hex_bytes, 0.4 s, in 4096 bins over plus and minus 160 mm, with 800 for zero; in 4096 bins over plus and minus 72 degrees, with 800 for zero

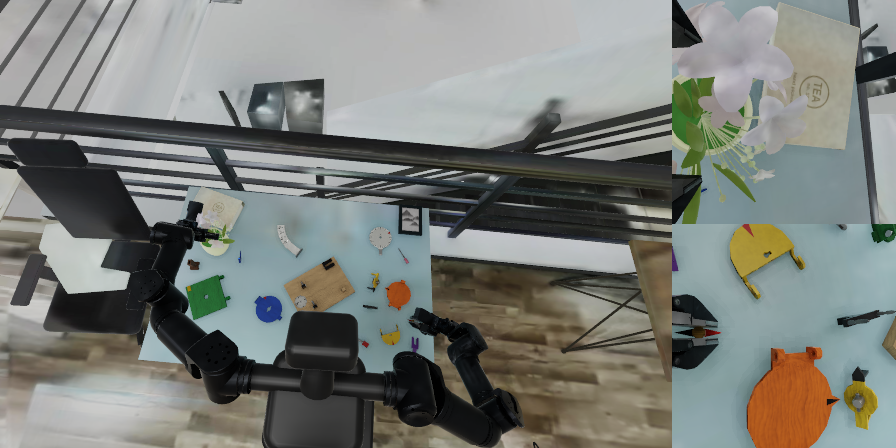R 357 1408 116, -46 87 20, 39 0 92, 11. L -537 1306 471, 8 94 34, 98 0 -22, 106. Camera 1427, 2 93 37, 100 -2 0

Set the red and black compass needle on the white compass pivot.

8F17EF6F7811816806FFF8017F96DA800800800000
